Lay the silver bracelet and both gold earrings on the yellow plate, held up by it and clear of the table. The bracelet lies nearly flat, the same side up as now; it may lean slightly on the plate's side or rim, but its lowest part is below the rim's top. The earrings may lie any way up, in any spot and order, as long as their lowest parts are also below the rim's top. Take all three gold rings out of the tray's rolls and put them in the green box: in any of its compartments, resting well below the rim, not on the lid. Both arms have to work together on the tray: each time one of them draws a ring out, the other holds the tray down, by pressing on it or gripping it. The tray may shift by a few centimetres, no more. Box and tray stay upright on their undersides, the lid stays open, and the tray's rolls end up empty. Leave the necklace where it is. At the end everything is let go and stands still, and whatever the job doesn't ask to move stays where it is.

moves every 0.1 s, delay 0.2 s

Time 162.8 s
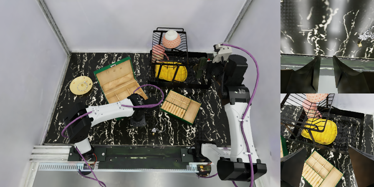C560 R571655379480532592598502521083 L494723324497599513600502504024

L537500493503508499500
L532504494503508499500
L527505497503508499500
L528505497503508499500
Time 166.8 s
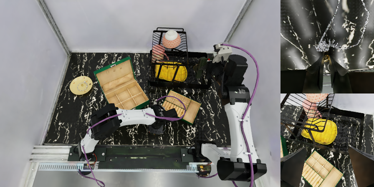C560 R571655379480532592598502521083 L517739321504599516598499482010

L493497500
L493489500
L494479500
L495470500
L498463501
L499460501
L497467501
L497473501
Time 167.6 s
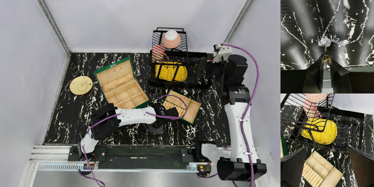C560 R571655379480532592598502521083 L517735321501599515598502482010

L498478501
L499480501502499497491
L501480502502499497491
L502480502502499496491
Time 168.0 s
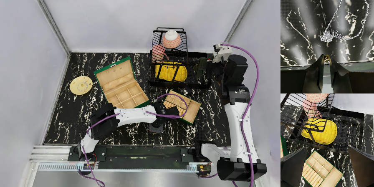C560 R571655379480532592598502521083 L516732320499599515598504482010

L502480502502499496491
L502480502502499496491
L502480502502499496491
L502480502502499496491
L502482502502499496491
L502487502
L501495501
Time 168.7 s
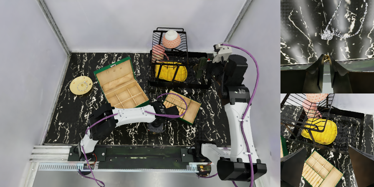C560 R571655379480532592598502521083 L516730320501599516598502482010

hold
L500503501
L500503501
L500503501
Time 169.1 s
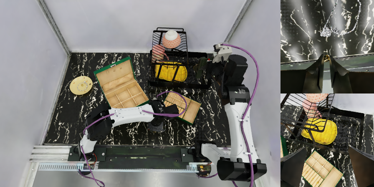C560 R571655379480532592598502521083 L516727321503599517598500482010

L500503501
L500503501
L500503501
L500503501
L500503501
L500503500
L491494503
L481484506
L468480511500498501491
L457477514501497501491
L448481515501497502491
L459491510500499503491
L460495509499500504491
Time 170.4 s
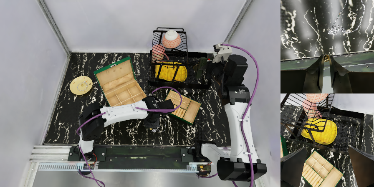C560 R571655379480532592598502521083 L510720324505598518599498485010

L460496509499500504491
L453494511499499504491
L461494508
L462492508500500502491
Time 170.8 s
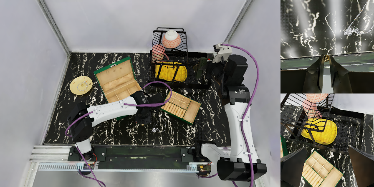C560 R571655379480532592598502521083 L499716328503598519599499489010

L460494508500500503491
L453495510499499504491
L461496508499500504491
L461495507499501503491
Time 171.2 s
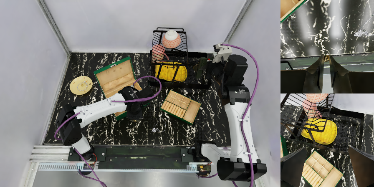C560 R571655379480532592598502521083 L489711332504598521600498492010

L460496506498501504491
L454495509498500504491
L463497506498500503491
L464497504497501503491
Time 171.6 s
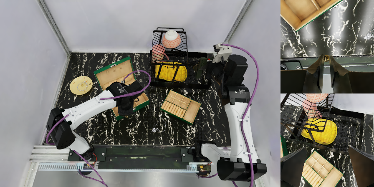C560 R571655379480532592598502521083 L478707336502597523600499496010

L463498505497502503491
L456497508497501503491
L465499505497501502491
L466498503496502501491
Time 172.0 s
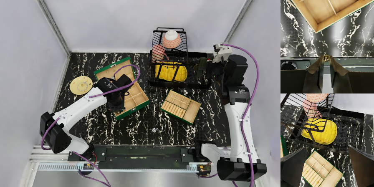C560 R571655379480532592598502521083 L467703341500597525600500500010

L467499505496503501491
L461499509496502501491
L470499507497502500491
L472498508498503499491
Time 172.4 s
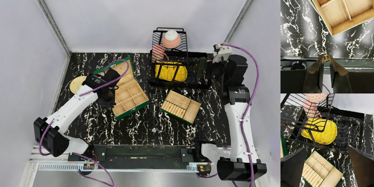C560 R571655379480532592598502521083 L455700344498597525600501503010

L472497511498504498491
L466496517499502498491
L474496515499502498491
L476497518499505498491
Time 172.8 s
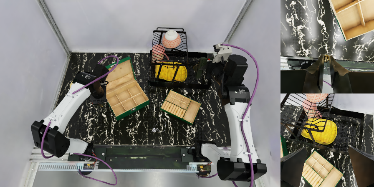C560 R571655379480532592598502521083 L444699348496597524600502507010

L476500520498507498491
L469502525498506498491
L476504520498506498491
L478507523498508498491
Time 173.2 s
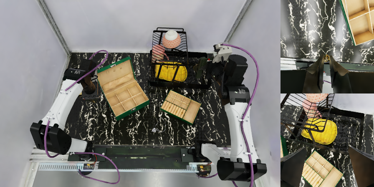C560 R571655379480532592598502521083 L434696353495597525600503508010

L478508527498510497491
L473510534498511497491
L478510528499509497491
L481513530500510497491
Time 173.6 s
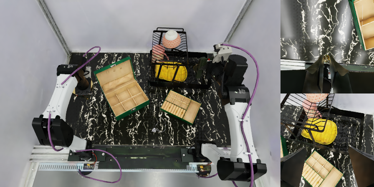C560 R571655379480532592598502521083 L425697358495597522600504506010

L482515533500511496491
L477518540501510496491
L481517535501508497491
L484521534501509497491
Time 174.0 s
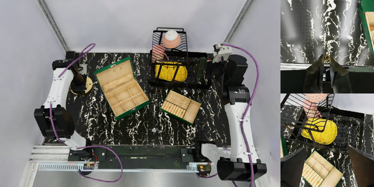C560 R571655379480532592598502521083 L417699365496598519600504500010

L486521536501510497491
L482524542502509496491
L485523535501507496491
L485525533501507496491
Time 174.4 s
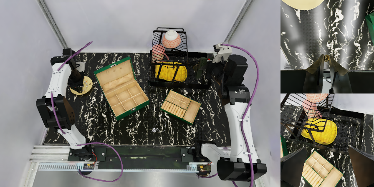C560 R571655379480532592598502521083 L411704373497599517600503495010

L485523535501508497491
L482525541502509497491
L485523534502507497491
L487529530501507496491
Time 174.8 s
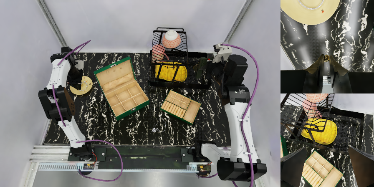C560 R571655379480532592598502521083 L405710382498599515599503490010

L488531530501506496491
L486535536502506496491
L489531530502505496491
L493534524501504496491
